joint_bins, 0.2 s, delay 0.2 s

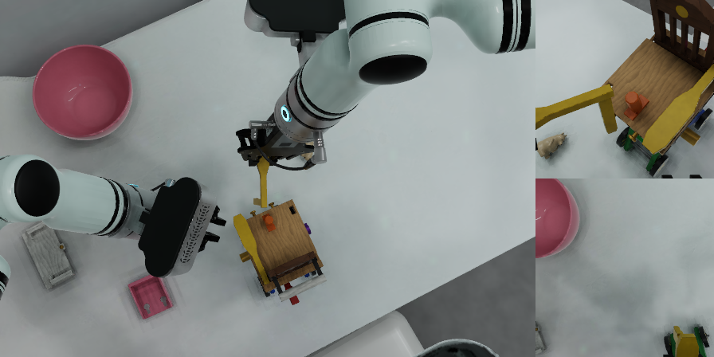R joints 74 74 -142 -89 91 65 88, 353 -55 221, 10 26 -96, -36 -89 -28, 15. L joints -61 -93 134 56 -100 -69 -249, 320 36 130, -18 -42 -89, -63 74 -23, 15. Camera 171 35 949, 21 -11 -97, -47 -88 0

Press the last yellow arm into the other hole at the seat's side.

139 133 128 143 146 153 105 0 128 128 128 128 128 128 128 62
